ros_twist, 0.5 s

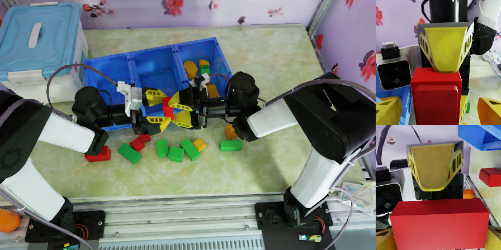R 251 8 161, -3 100 -1, -1 -1 -100, 63. L 255 26 164, 8 -100 3, -100 -8 -1, 61. Camera -106 -15 707, 50 -2 -87, -5 -100 0

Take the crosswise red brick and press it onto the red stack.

right_twist: {linear: {x: 0.000, y: 0.000, z: 0.000}, angular: {x: 0.00, y: 0.00, z: 0.00}}
right_gripper: {position: 0.022}
left_twist: {linear: {x: 0.001, y: 0.000, z: -0.002}, angular: {x: 0.00, y: 0.01, z: 0.00}}
left_gripper: {position: 0.062}
